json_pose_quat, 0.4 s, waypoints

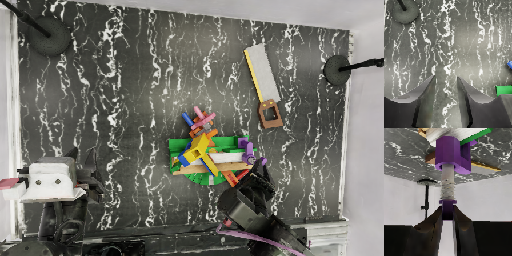R 319 -112 167, 41 -29 -86, 60 80 1, 11. L 383 304 300, 86 0 -50, 0 -100 0, 27. Camera 458 179 723, -6 -18 -98, 2 -98 18
{"right": {"position": [0.319, -0.112, 0.167], "rotation": [0.249, 0.304, 0.916, -0.077], "gripper": 0.011}, "left": {"position": [0.383, 0.304, 0.300], "rotation": [0.001, -0.867, -0.001, -0.499], "gripper": 0.027}}

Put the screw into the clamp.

{"right": {"position": [0.319, -0.113, 0.156], "rotation": [0.249, 0.304, 0.916, -0.076], "gripper": 0.000}, "left": {"gripper": 0.028}}
